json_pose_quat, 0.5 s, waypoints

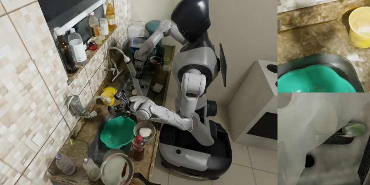R 435 -96 149, 11 36 -93, 99 -13 6, 84. L 455 352 341, 93 -24 -28, -26 -96 -2, 121. Camera 136 983 1129, 17 -69 -71, -97 -25 1
{"right": {"position": [0.435, -0.096, 0.149], "rotation": [0.100, -0.735, -0.650, -0.163], "gripper": 0.084}, "left": {"position": [0.455, 0.352, 0.341], "rotation": [0.069, 0.793, -0.113, 0.595], "gripper": 0.121}}

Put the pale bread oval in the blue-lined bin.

{"right": {"position": [0.435, -0.067, 0.093], "rotation": [0.095, -0.641, -0.758, -0.079], "gripper": 0.078}}
